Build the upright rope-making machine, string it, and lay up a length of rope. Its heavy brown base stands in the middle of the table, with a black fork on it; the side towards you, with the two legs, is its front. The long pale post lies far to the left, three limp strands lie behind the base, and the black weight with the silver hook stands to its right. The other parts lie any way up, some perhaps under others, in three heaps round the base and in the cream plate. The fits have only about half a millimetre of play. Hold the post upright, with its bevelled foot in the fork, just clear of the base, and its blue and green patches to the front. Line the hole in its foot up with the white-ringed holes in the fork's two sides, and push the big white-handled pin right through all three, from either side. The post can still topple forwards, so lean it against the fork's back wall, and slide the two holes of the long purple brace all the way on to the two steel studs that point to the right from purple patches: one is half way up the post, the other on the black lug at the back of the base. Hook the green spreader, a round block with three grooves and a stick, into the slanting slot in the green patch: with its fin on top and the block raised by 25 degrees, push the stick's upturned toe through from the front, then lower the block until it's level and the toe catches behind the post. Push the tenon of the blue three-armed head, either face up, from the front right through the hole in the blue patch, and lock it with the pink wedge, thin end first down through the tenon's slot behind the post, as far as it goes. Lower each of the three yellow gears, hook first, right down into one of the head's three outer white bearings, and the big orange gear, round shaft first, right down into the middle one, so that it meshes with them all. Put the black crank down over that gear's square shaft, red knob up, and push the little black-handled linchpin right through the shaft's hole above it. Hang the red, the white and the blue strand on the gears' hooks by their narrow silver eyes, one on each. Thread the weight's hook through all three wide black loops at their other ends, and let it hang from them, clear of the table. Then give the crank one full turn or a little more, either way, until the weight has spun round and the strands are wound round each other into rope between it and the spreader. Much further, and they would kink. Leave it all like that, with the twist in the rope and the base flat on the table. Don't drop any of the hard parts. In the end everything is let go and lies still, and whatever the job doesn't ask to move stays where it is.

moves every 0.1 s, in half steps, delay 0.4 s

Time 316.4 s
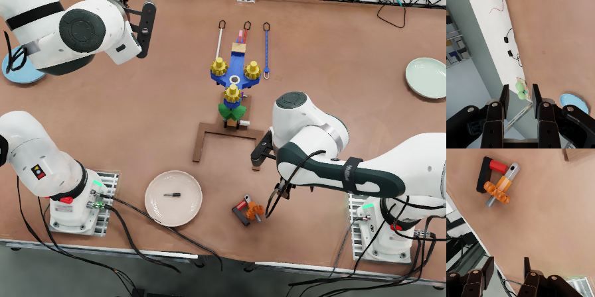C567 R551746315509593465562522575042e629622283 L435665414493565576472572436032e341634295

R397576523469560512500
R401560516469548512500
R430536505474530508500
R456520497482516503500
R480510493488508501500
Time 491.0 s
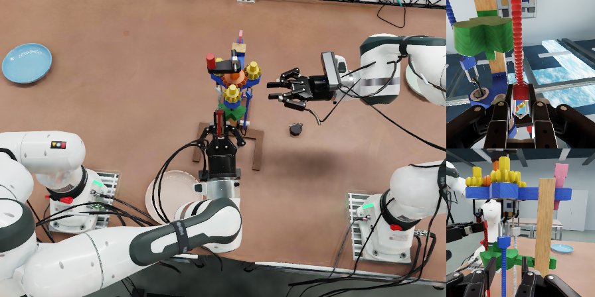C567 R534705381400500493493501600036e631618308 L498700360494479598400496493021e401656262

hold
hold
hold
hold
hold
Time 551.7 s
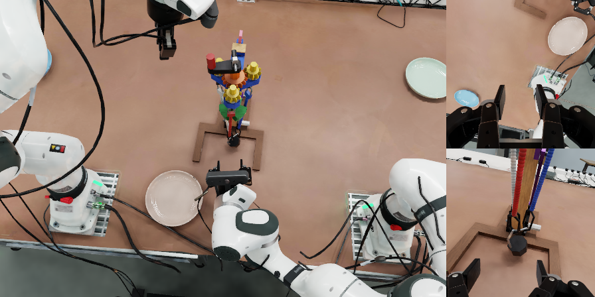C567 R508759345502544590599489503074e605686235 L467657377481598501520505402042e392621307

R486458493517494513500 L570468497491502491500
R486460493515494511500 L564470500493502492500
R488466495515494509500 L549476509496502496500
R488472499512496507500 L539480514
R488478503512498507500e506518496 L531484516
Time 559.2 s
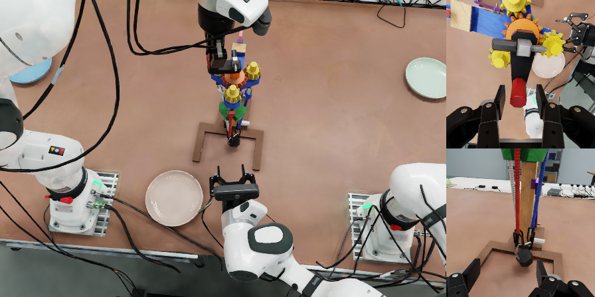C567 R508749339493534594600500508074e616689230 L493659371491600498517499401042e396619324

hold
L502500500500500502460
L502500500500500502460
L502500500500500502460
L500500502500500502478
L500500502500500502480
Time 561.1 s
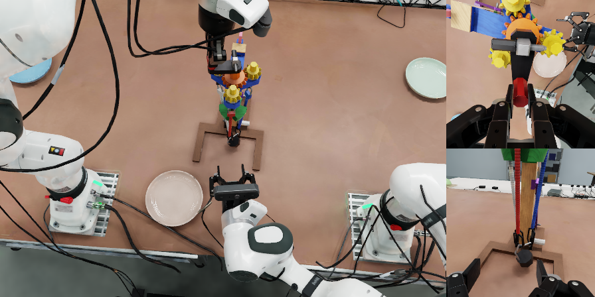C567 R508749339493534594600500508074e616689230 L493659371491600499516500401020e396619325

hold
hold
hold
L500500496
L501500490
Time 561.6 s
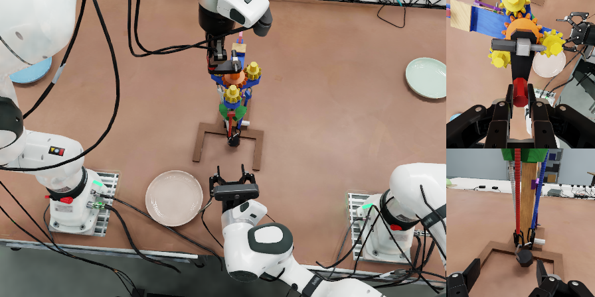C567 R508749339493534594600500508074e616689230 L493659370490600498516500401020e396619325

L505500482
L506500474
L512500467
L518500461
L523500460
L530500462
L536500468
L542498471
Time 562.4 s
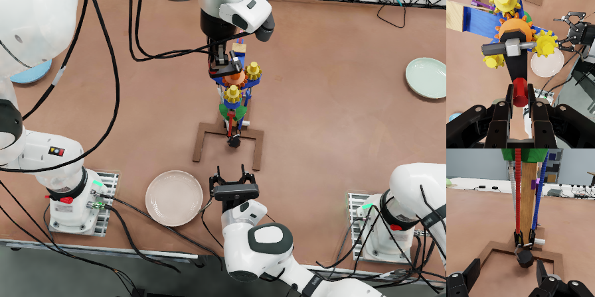C567 R508749339493534594600500508074e616689230 L494659367490599498517500401020e396619325

L549498477
L553498481494500496490
L557496488494500496490
L560496494492502495490
L562496502492502495490
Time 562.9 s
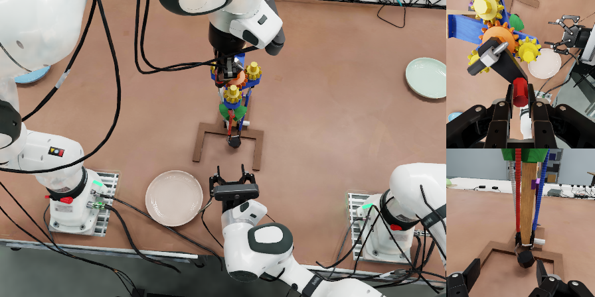C567 R508749339493534594600500508074e616689230 L499659360489599501517503402020e398619328

L563496510492502495490
L559498518494500496490
L558498524494500496490
L554500531
L548500535
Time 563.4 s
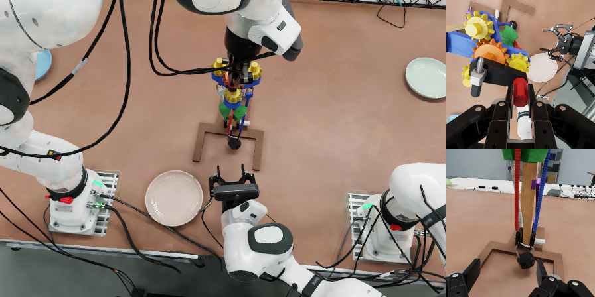C567 R508749339493534594600500508074e616689230 L507658358489599501517502401020e403621339

L543502539
L537504542
L531504544
L527506546
L519506549
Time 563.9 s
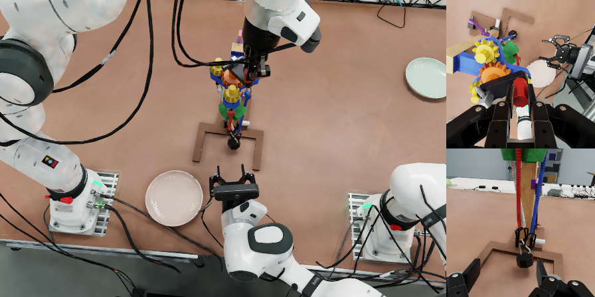C567 R508749339493534594600500508074e616689230 L515658362490600499518501402020e413627350

L515504549
L505502550498506500490
L497502550500508500490
L489502551500510500490
L481502549500510502490
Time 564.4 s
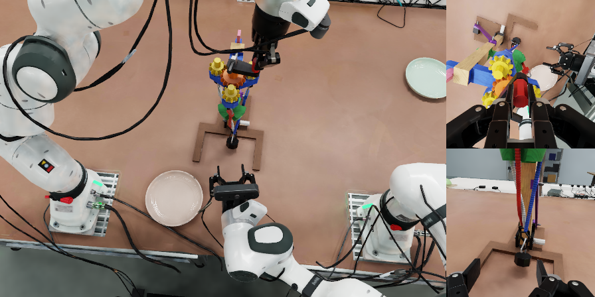C567 R508749339493534594600500508074e616689230 L520658370491600498520500402020e421633354

L473502548500510502490
L467502546500510502490
L461502543500510502490
L454502537500510502490
L448502525500508502490
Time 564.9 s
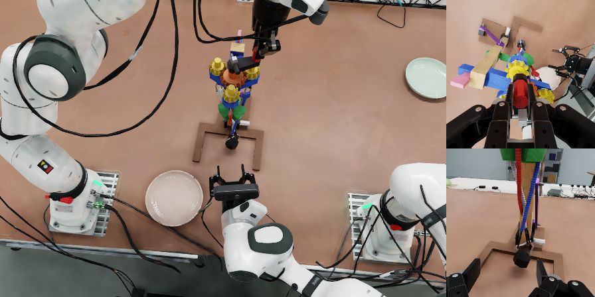C567 R507749339493534594600500508074e616689230 L520658378491600497521499402020e423636356

L443500518502508502490
L439500512504508500490
L434500506506508502490
L432500500506508502490
L430500495506508502490
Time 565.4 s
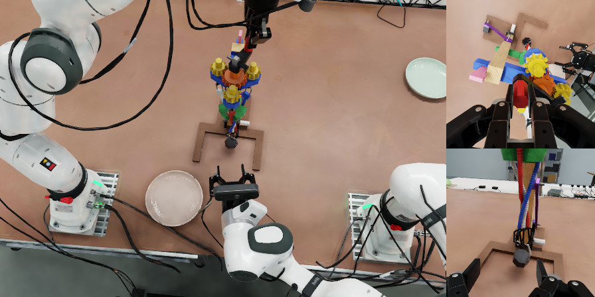C567 R507749339493534594600500508074e616689230 L515659385491599495521497402020e418634359

L431502486506508502490
L433502480506506502490
L436502474506506502490
L440504468508504501490
L446504463508504501490
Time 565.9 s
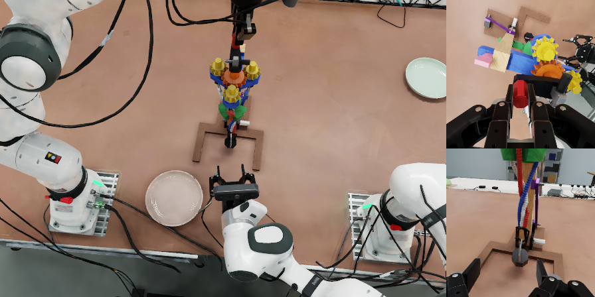C567 R507749339493534594600500508074e616689230 L507658386491599495519496402020e408627356

L449506461508504501490
L455506459506504502490
L461508458506502500490
L467508458
L473510456
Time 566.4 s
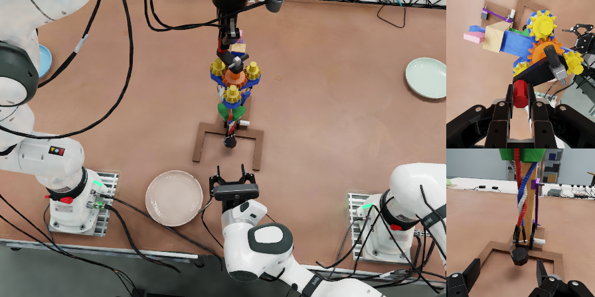C567 R507749339493534594600500508074e616689230 L499658381491599495518497402020e400621345

L481510453
L487510453
L490510467
L496510468
L500508470
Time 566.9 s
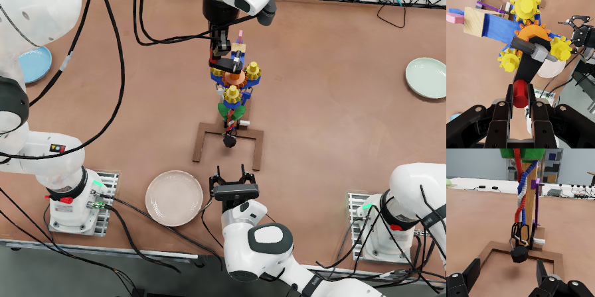C567 R507749339493534594600500508074e616689230 L495657374490599496518498402020e398619332

L502508470
L500508472
L504508472
L506508470
L508508467
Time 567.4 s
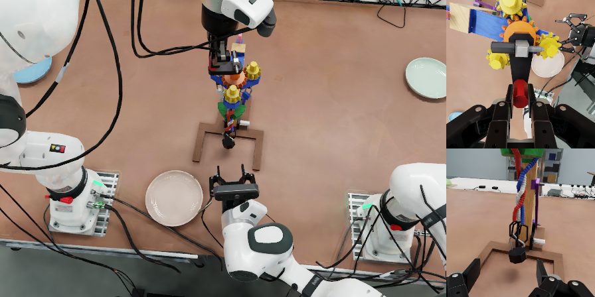C567 R507749339493534594600500508074e616689230 L495657369490599498518500402020e397619326

L506508470
L508506471
L510506471e497500480
L508506473
L508506475
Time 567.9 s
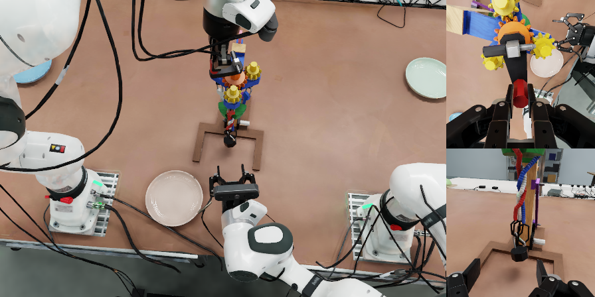C567 R507749339493534594600500508074e616689230 L495658367490599498517500401020e397619326

L505506482
L503506486
L503506488
L503506488
L503506488
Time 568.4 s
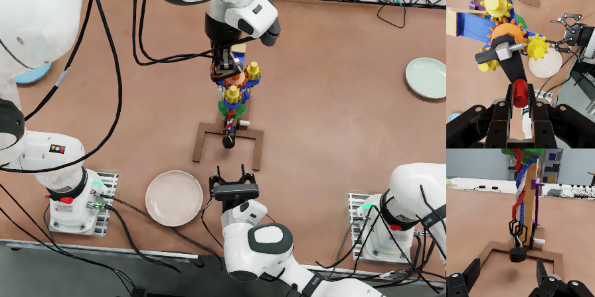C567 R507749339493534594600500508074e616689230 L496658364490599499516500401020e397619325

L503506490
L501504492
L500504496
L498504498
L498504500
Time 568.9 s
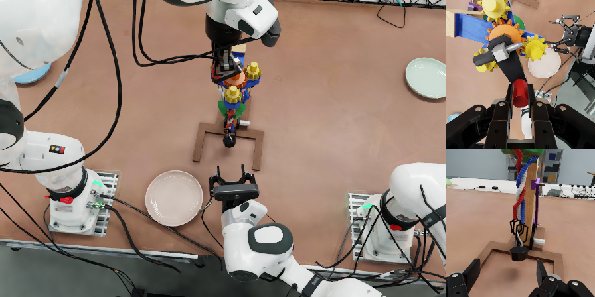C567 R507749339493534594600500508074e616689230 L497658364490600498517500401020e397619325

hold
hold
hold
hold
hold
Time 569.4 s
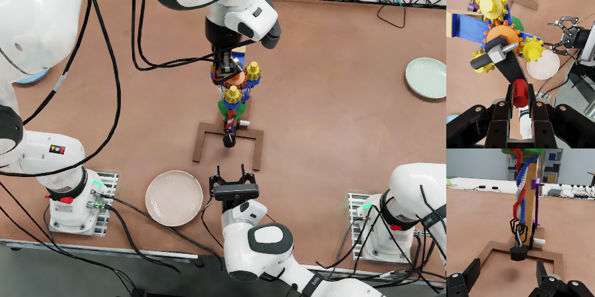C567 R507749339493534594600500508074e616689230 L497658363491600498518500402020e397619323

L498500502500502502526
L498500502500502502526
L498500502500502502526
L498498504500502500515
L500490506
L501488508
L501488508
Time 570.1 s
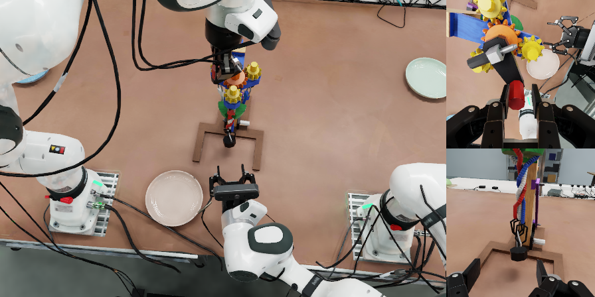C567 R507749339493534594600500508074e616689230 L497660362490600498517499402044e397619323

L500488506
L500490504
L500492502
L500496502
hold
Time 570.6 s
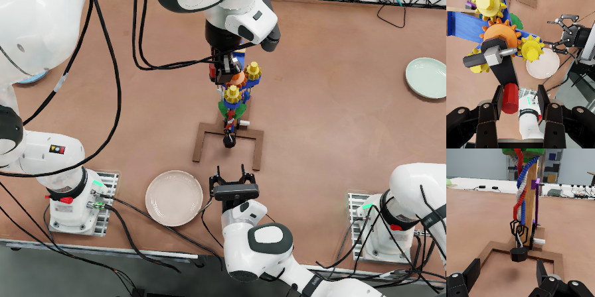C567 R507749339493534594600500508074e616689230 L497660362490600498517499402046e397619323

L498484500
L498468500
L498444500
L500426502
L482424507
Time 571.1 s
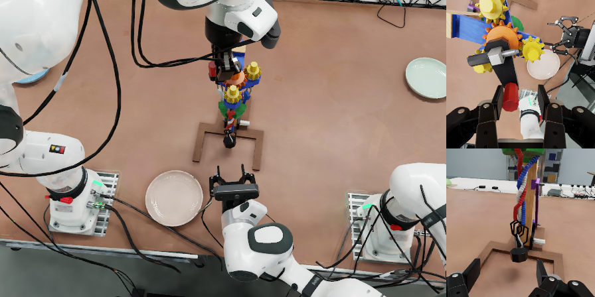C567 R507749339493534594600500508074e616689230 L497658363491600498517500401046e397619323

L465426512
L439450520496496500500
L419470521
L427488515
L417498511504496502500
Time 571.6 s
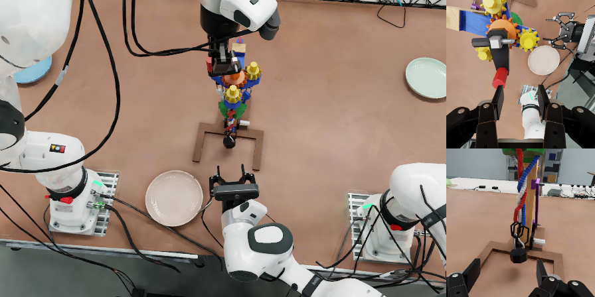C567 R507749339493534594600500508074e616689230 L494646362491600499515501401046e397619324

L408506506506496502500
L418512505506496504500
L420512505506496502500
L428514503
L434516502
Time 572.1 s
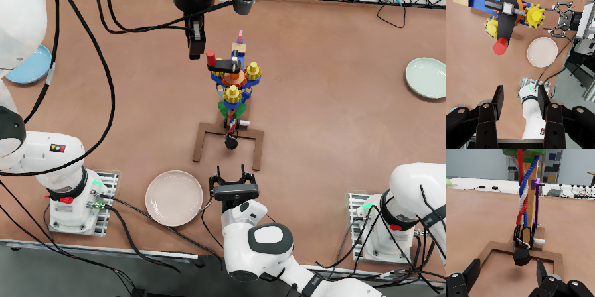C567 R507749339493534594600500508074e616689230 L481640365492600496515497401046e395619318

L442516504
L456518503
L464518500
L470518500
L472516500
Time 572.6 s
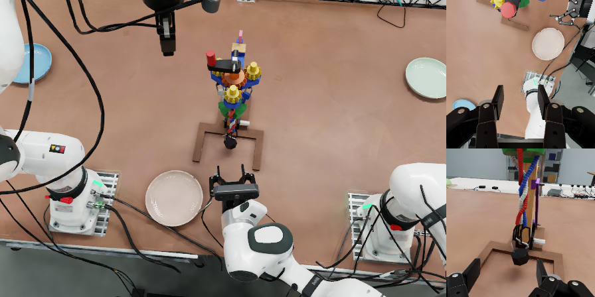C567 R507749339493534594600500508074e616689230 L469639366491600499515500401046e391621307

L472514500
L472514500
L472514498
L476514498
L482516497
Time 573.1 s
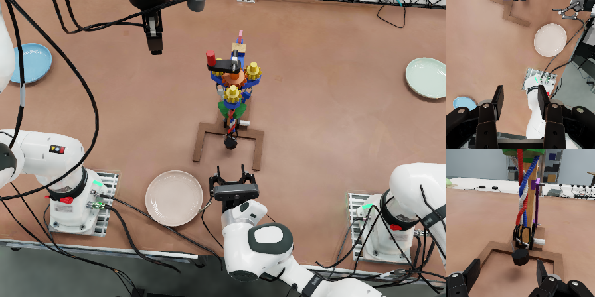C567 R507749339493534594600500508074e616689230 L464639367491600499516501401046e389621303

L486516497
L490516499
L492516499
L494516498
L494516498
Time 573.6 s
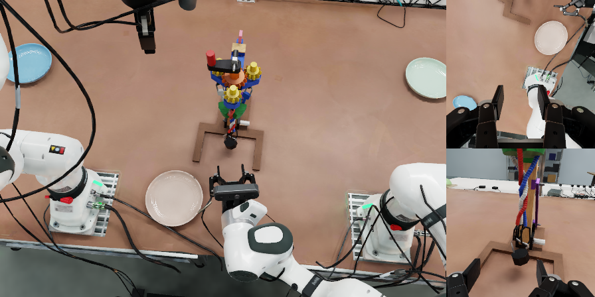C567 R507749339493534594600500508074e616689230 L461639367491600499516501401046e388622301

L494514498
L498510500
L500504502
L504500504
L504500504
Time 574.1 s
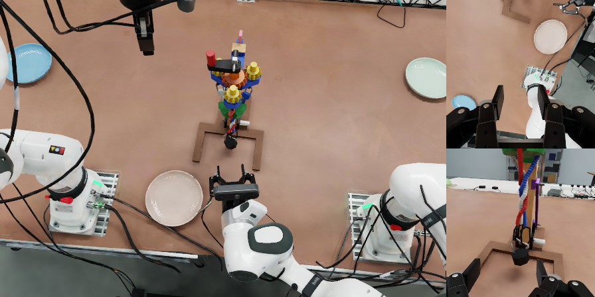C567 R507749339493534594600500508074e616689230 L459640366491600498516500401046e388622301

L504498502
hold
hold
hold
R510474503500494500460
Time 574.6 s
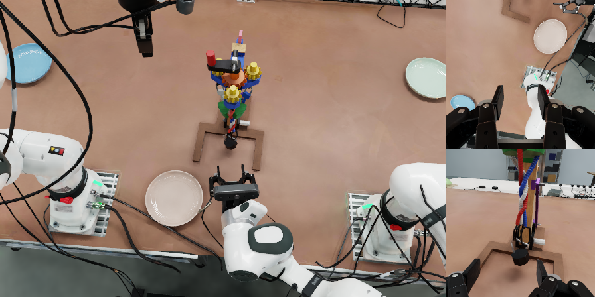C567 R507749339493534594600500508074e616689230 L459641366491600498516500401046e387622300

R518450507502488500460
R533414514504480502460
R547390517504472502460
R559376520504468502462
R566374522504466500471
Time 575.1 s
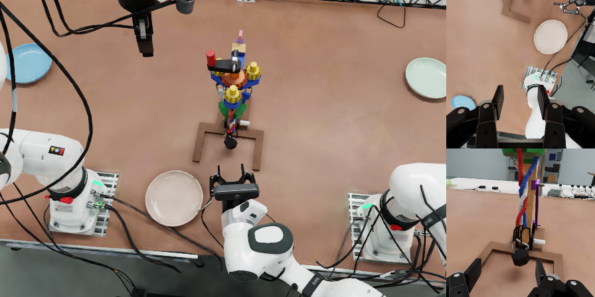C567 R508748339492534594600500509063e618689229 L459641366491600499516500401046e387622300

R566382528504464498487
R560392534504464498500
R551402545504464498500
R543408551504464498500
R526436554502470496500
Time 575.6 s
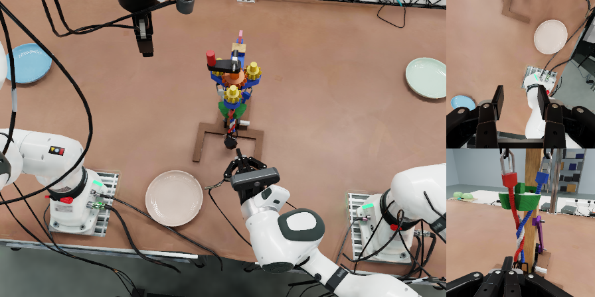C567 R514724343475528593597502525000e632684228 L459641366491600499516500401046e387622300

R509464550500478496500
R497488540498484496500
R486502527498490496500
R480506525498494496500
R477508522498496496500
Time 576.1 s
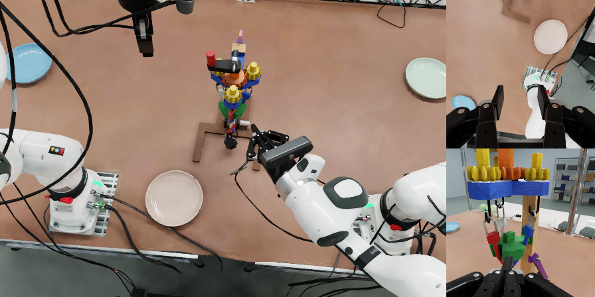C567 R523702352455523586589501546001e642675229 L459641366491600499516500401046e387622300

R475508520
R473508518
R471510518
R469510518
R471512516
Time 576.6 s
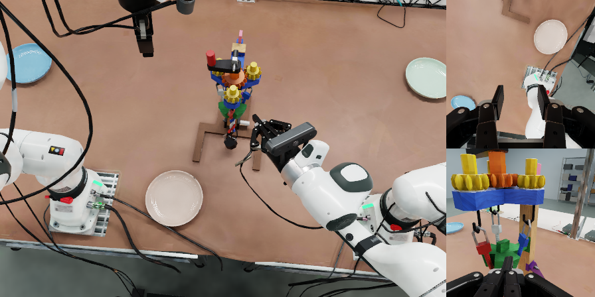C567 R522701357453524585588501548001e637671231 L459641366491600499516500401046e387622300

R473512510
R476514504498496496500
R478514499498496496500
R478514497498496496500
R480514497498496496500
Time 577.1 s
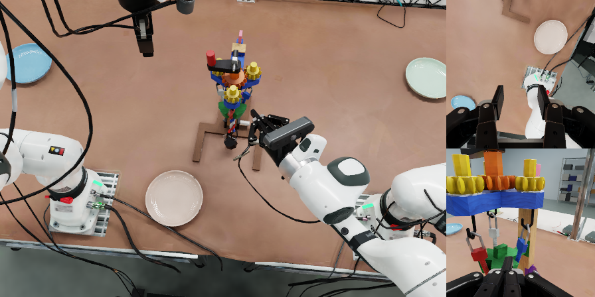C567 R521700360453524585588501548001e633670231 L459641366491600499516500401046e387622300

R482512499
R486510501
R492506501
R498504500
hold
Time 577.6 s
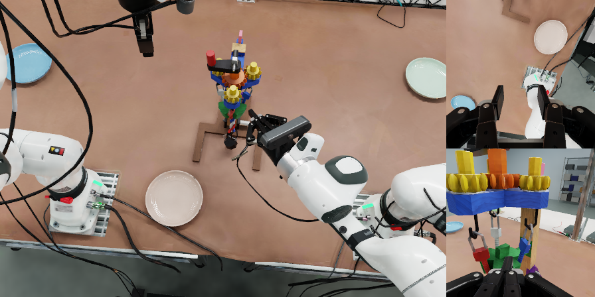C567 R519701360452525584587499550001e631669232 L460641366491600499516500401046e387622300

R502498498
R504498498
R504496498
R504496498
R504496498
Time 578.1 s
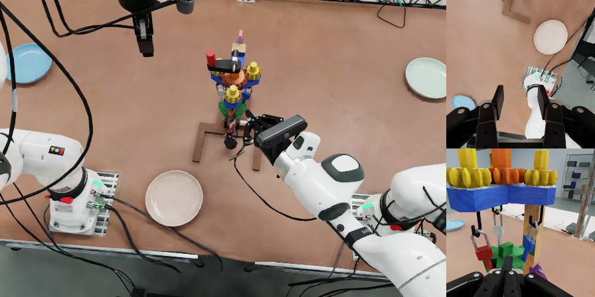C567 R518703361452526584587500550001e629667233 L459641366491600499517500401046e387622300

R504496498
R504496498
R504496498
R504496500
R504496502
R506496502
R506496504
R506496504
R504496502
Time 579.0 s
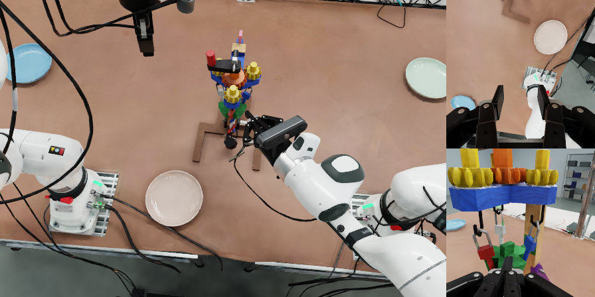C567 R518703360452526583587500550001e630667233 L460641367491600499516500401046e387622300

R502496502
R502496500
hold
hold
hold
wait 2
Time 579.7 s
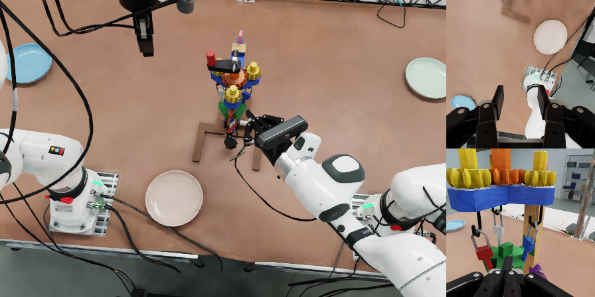C567 R518702360452525584587500550001e630668233 L460641366491600498516500401046e387622300

R496502506
R493504510
R491506515
R489506519
R485508521
R479510521
R473510520
R471512518
R469512518
R469514518
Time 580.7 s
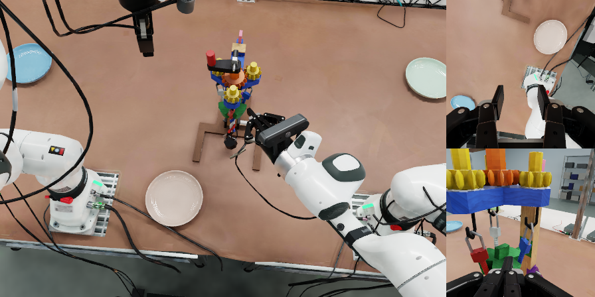C567 R519702362453525585587500549001e629668233 L460641366491600498516500401046e387622300

R467514518
R469514516
R471518512
R472522508
R474524504
